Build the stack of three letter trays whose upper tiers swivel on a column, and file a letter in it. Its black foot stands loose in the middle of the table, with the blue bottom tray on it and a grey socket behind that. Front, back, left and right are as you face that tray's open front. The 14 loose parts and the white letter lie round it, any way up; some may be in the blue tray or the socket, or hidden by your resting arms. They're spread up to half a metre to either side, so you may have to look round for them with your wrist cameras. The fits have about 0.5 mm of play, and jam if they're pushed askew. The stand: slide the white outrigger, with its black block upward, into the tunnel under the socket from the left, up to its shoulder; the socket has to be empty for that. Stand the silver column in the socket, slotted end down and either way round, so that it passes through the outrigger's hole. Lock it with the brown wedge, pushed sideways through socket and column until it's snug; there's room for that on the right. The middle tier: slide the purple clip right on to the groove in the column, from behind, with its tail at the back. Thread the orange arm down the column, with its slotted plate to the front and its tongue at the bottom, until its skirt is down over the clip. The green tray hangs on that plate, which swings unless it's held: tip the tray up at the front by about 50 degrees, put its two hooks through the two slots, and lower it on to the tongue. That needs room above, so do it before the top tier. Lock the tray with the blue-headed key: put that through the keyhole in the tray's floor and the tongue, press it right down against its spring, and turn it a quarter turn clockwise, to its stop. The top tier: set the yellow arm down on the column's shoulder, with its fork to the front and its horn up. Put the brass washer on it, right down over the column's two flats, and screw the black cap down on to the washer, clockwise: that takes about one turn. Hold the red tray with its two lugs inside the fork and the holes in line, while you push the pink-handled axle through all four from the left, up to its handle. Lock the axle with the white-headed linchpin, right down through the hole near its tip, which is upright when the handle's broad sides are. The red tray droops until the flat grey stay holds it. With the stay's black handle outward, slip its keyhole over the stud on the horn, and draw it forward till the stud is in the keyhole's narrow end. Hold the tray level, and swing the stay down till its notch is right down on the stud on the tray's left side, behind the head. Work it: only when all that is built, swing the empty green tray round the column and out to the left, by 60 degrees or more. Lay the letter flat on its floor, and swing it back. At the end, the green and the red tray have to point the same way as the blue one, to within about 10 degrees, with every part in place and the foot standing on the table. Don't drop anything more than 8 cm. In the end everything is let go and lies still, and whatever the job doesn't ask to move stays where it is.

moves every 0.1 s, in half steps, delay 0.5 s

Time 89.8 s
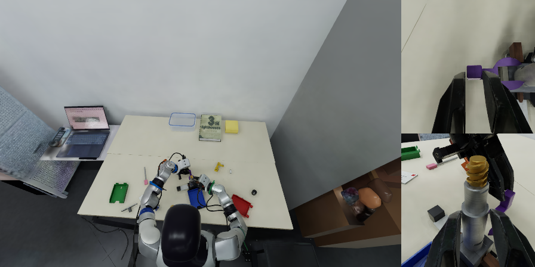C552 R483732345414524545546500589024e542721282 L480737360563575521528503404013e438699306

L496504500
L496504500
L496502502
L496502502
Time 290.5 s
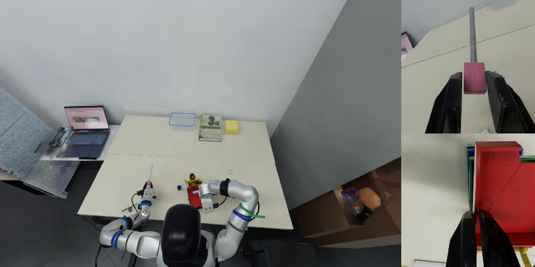C552 R502724319496598519402500478002e541655299 L422734342491511599590542504019e406694272

R500502502 L530490478515528539490
R502504500 L530492478513528537490
L530492480513526537490
R500502502 L529492482513526537490e497492490
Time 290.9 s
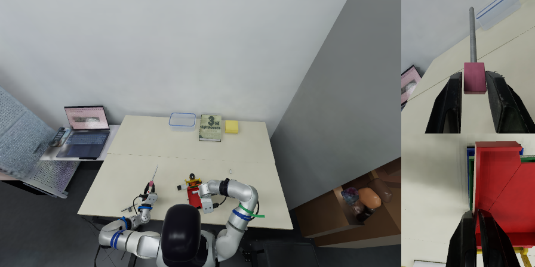C552 R502724320496598519402500478002e541655299 L427729339504498600580560498019e405693272

L531494482513528537490e497492490
L533490484515530535490
L531490488515530535490
R500502500 L529500486513528535490
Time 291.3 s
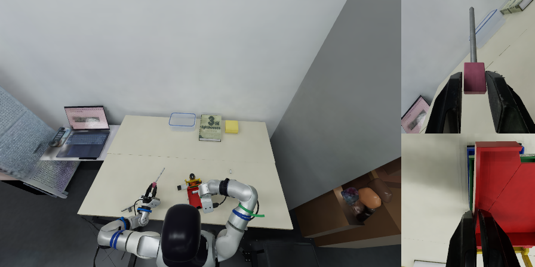C552 R502725320496598519402500478002e541655299 L432726336521491597564577493019e405692271

L527506486513528535490
L529510486513528535490
L527512488513528535490
L517510491508518525490
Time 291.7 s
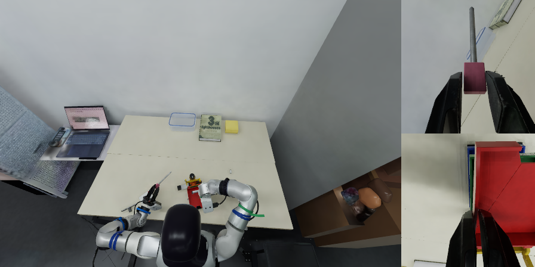C552 R502725320496598519402500478002e541655299 L437725334536489592548588492019e405691270

L513512491506516521490
R500502500 L513510491505516518490
L515510491506518523490
L513510491503512514490
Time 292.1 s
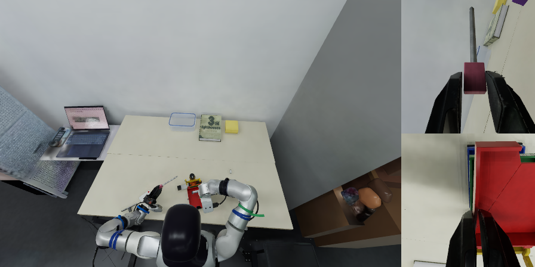C552 R502725320496598519402500478002e540655299 L442724333554490584528596494019e405690271

L511510493503512514490
R500500502 L511510493505514516490
L511510493505514516490
L507510492501508510490
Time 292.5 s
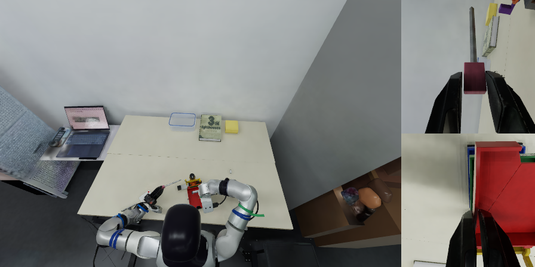C552 R502725320496598519402500478002e540655299 L446725332566493575512599499019e405689272

L502508496
L500506498
L500504498
L500504498
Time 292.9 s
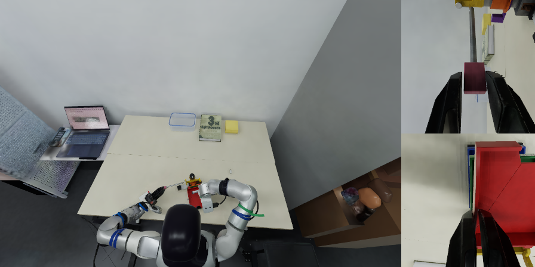C552 R502725320496598519402500478002e540655300 L448726331572497569503600502019e405689273

hold
hold
hold
hold
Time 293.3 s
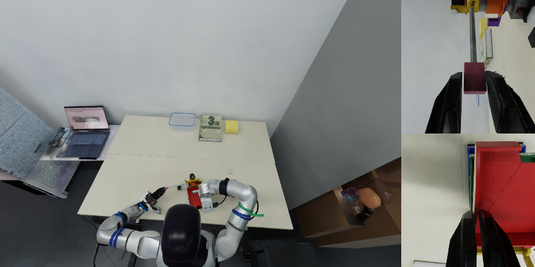C552 R502725321496598519402500478002e540655300 L448726331574498567500600503019e405689273

hold
R498502506
R497504510502500500499
R495506516
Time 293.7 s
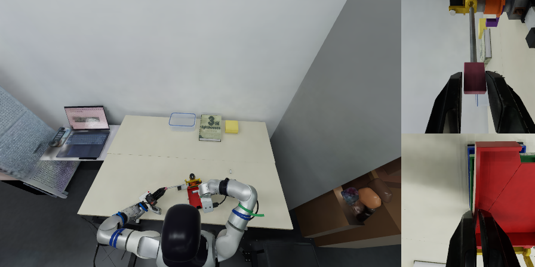C552 R502725321496598519402500478002e540655300 L449727330574499567499600502019e405689273

R497502512
R497500508
hold
hold
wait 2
